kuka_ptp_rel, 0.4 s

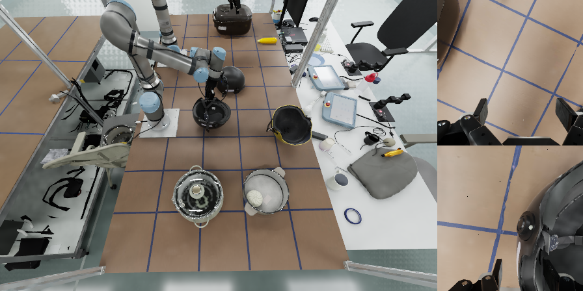R joints 94 -92 122 -104 -102 -8, 340 -268 126, -28 -22 -93, 25 -96 15, 55. L joints -71 -90 -92 -79 90 -6, 549 425 344, 15 6 -99, 43 -90 1, 87. Camera 417 -1118 993, -1 49 -87, 100 -1 -1

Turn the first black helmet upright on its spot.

R: PTP_REL {A1 -0.25, A2 0.45, A3 0.62, A4 -0.80, A5 -0.03, A6 -0.18}
R: GRIP(21.4)
